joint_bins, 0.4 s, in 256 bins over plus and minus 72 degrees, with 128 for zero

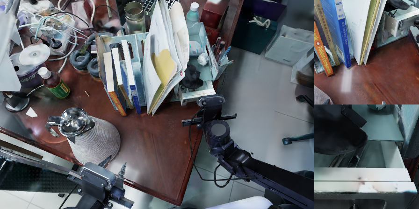R joints 24 87 32 36 30 9, 403 -204 103, 94 -10 -33, -9 -100 2, 0. L joints -44 46 29 0 -8 0, 253 95 201, 76 -56 -32, -59 -80 -2, 41. Camera 151 8 779, 38 -8 -92, -22 -97 0

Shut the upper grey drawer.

121 143 139 136 122 125 0 128 128 128 128 128 128 122
